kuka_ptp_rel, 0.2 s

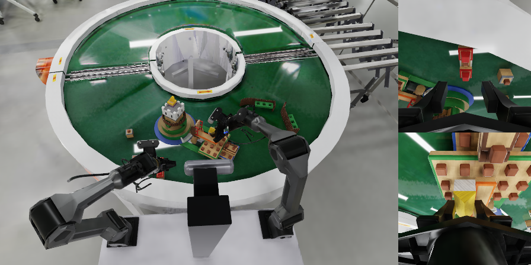R joints 16 113 -74 38 38 -67, 408 -89 69, 29 46 -84, -85 52 -1, 31. L joints -48 70 -44 20 53 -60, 210 166 123, 41 -1 -91, -4 100 -3, 50. Camera -181 28 920, 57 -4 -82, -5 -100 1

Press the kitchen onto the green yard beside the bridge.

R: PTP_REL {A1 -0.05, A2 1.07, A3 0.50, A4 -0.61, A5 0.60, A6 -0.42}
R: GRIP(0.0)
L: GRIP(50.8)
